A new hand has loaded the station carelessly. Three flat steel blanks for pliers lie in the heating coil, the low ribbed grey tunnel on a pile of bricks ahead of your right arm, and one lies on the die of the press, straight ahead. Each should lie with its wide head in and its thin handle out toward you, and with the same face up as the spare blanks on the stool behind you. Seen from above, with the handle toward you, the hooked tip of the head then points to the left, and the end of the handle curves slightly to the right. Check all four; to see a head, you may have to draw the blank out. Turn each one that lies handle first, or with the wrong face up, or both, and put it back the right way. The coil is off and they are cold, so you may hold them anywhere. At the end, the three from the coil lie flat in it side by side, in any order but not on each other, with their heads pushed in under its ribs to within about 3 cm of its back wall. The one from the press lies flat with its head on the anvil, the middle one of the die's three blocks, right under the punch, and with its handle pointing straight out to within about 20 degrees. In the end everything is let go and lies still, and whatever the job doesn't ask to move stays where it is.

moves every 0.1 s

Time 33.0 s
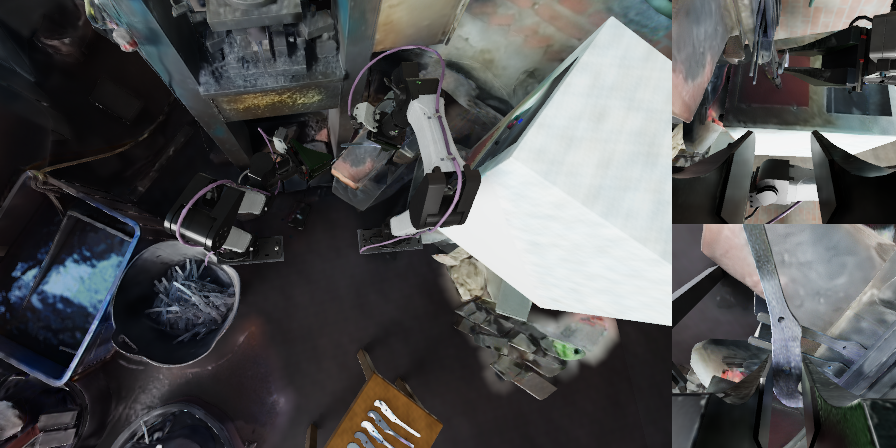C579 R546690347472596502512501599021 L505686333584506553504400506045

R493487499501472509490 L510496505
R487487493500484508490 L502499506
R486487494500491508490 L501500507
R487488496500495508490 L500501508
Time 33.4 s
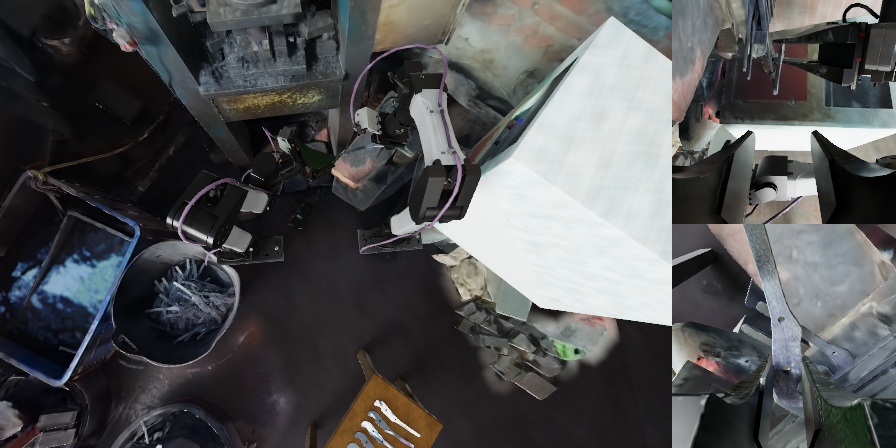C579 R546689347470595497494501600021 L507685332585505552503400505045

R487488496500497507490 L499501508
R489490497500499506490 L500501507
R491493497500500505490 L500501504
R495496498500501503490 L500502502
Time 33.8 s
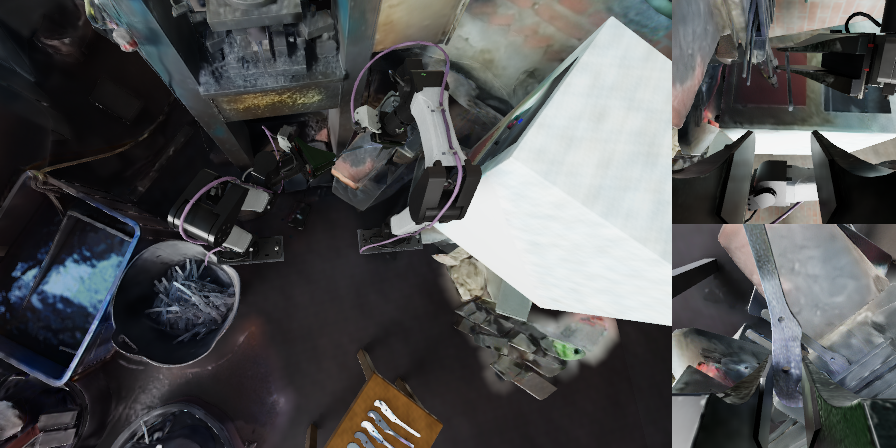C579 R544687346465594496492501600021 L507685334585505553503400505045

R497497499 L500502501
R499497500
R500497501
R501498501
R501498500
hold
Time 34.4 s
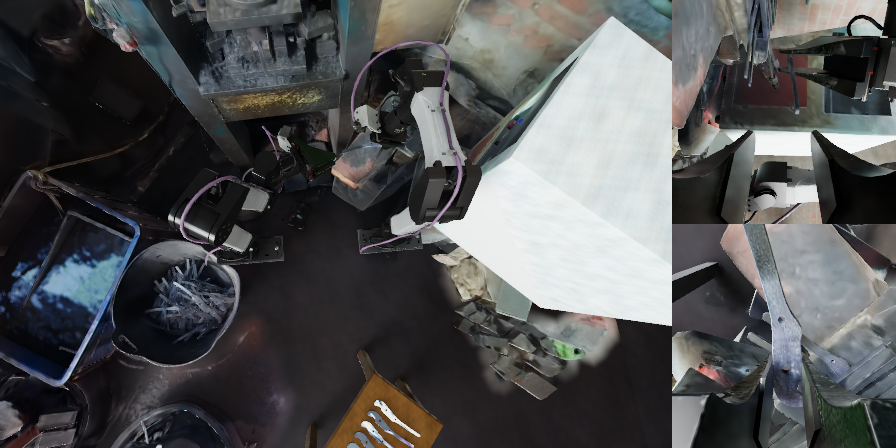C579 R544687346464593496492501600021 L507685334584505553503400506045

hold
hold
hold
hold
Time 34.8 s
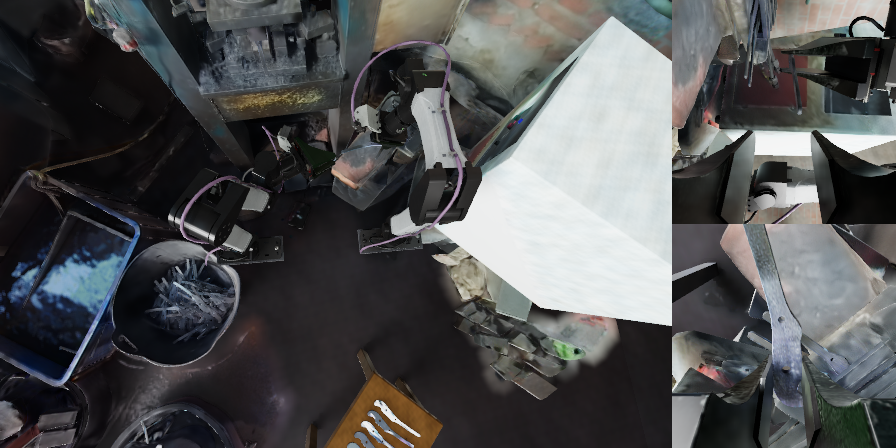C579 R544686346464593497492500600021 L507685334584505553503400506045

hold
L508501505500500502500
L516502509499499503500
L524501512499499504493
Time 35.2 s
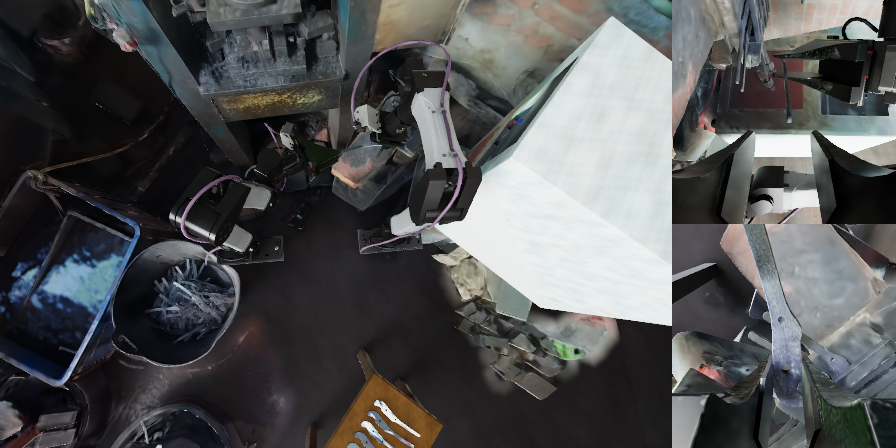C579 R544686346464593497493500600021 L509683336585503553502400504045

L527505512498500506493
L526506511498500506492
L525505510499501506500
L516509505498500506500
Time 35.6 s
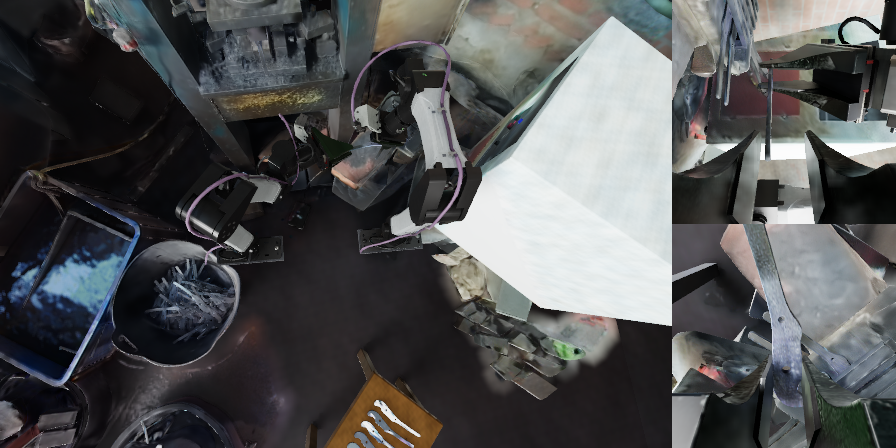C579 R544686346464593497493500600021 L519679339586502551502400501035

L507512503498499506500
L500514501497499505500
L499513501497499505500
L499512500497499504500
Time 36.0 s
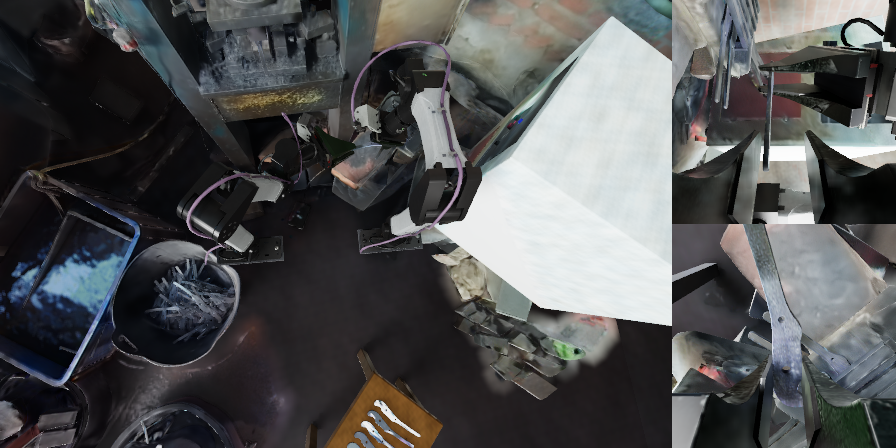C579 R544686346464593497493500600021 L520680340586504552504400501035

L500512500497499504500
L500509500498500503500
L500507499
L500505499
